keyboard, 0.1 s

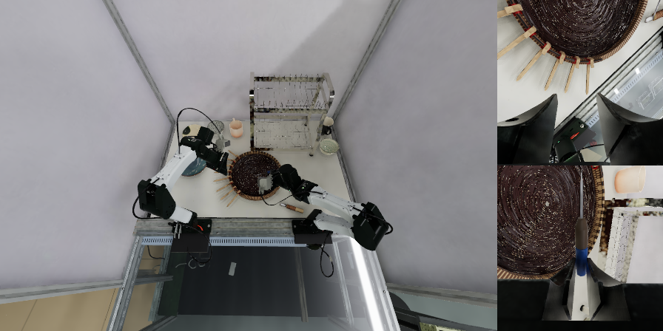R 104 836 440, -59 54 59, -6 -77 64, 14. L -145 792 428, 53 84 9, 74 -41 -54, 50. Camera 979, -2 87 50, 100 2 0

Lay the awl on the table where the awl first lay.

R> d5 w1 k1 e2 j1 x14 L> a14 r1 s1 i2 q2 j1 x1
